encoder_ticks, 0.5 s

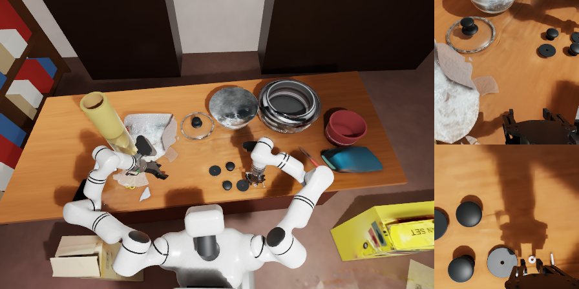R joints 61 69 -113 -95 -93 -105 241, 315 -202 33, 0 -1 -100, -1 -100 1, 24. L joints -39 -65 79 97 90 105 -164, 359 221 102, 24 -35 -90, -82 -58 0, 61. Camera -109 -41 1102, 51 1 -86, -3 -100 -2
2740,2831,758,967,990,852,4789,24,1599,1308,2949,3148,3072,3238,184,61

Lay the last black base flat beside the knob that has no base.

3045,3025,698,1299,955,848,4804,62,1599,1308,2949,3148,3072,3238,184,62
